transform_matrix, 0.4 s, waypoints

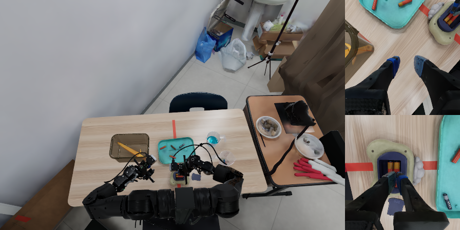R 216 -10 59, -4 37 -93, 100 -1 -4, 0. L 232 151 128, 34 -41 -85, -76 -65 0, 23. Camera -109 45 1244, 53 -2 -85, -4 -100 0
right matrix: 0.024 0.999 -0.035 0.216 0.929 -0.009 0.370 -0.010 0.369 -0.042 -0.928 0.059; gripper: 0.000
left matrix: 0.546 -0.764 0.343 0.232 -0.647 -0.645 -0.406 0.151 0.532 0.000 -0.847 0.128; gripper: 0.023

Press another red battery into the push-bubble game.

right matrix: 0.018 0.999 -0.046 0.212 0.930 0.001 0.369 -0.016 0.368 -0.050 -0.928 0.052
left matrix: 0.543 -0.765 0.347 0.231 -0.646 -0.644 -0.410 0.151 0.537 -0.001 -0.844 0.128; gripper: 0.024
